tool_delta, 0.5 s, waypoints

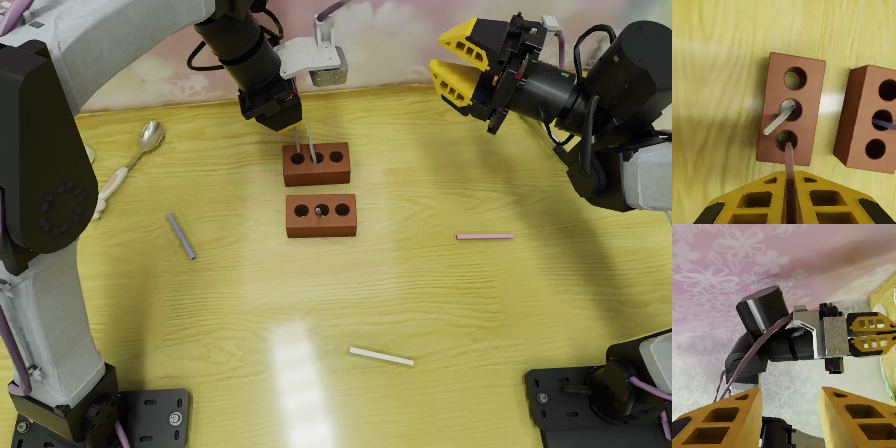R 126 385 391, -91 -6 41, -12 98 -14, 30. L -51 507 398, 35 94 0, 24 -10 -97, 3. Camera 634, 2 90 43, 100 -2 0

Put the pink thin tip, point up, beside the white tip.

R500501500500499501501 L495499506499499498497
